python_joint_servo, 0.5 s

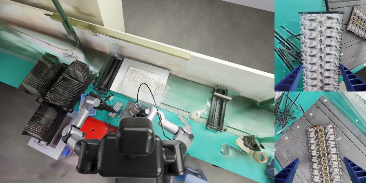R joints -28 -33 46 -115 -34 72 -57, 314 -19 73, 29 41 -87, 50 -84 -23, 86. L joints -26 47 -22 -88 76 76 102, 347 190 69, 3 -50 -86, -50 -76 42, 74. Camera 20 -39 1330, 38 1 -93, 1 -100 -1
right.servo_j([-0.490, -0.583, 0.802, -2.013, -0.590, 1.265, -0.988])
right.gripper.move(0.086)
left.servo_j([-0.453, 0.817, -0.386, -1.532, 1.327, 1.334, 1.775])
left.gripper.move(0.074)

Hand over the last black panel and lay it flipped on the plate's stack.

right.servo_j([-0.391, -0.682, 0.588, -1.982, -0.972, 1.081, -1.067])
right.gripper.move(0.087)
left.servo_j([-0.438, 0.749, -0.260, -1.394, 1.590, 1.374, 1.783])
left.gripper.move(0.034)
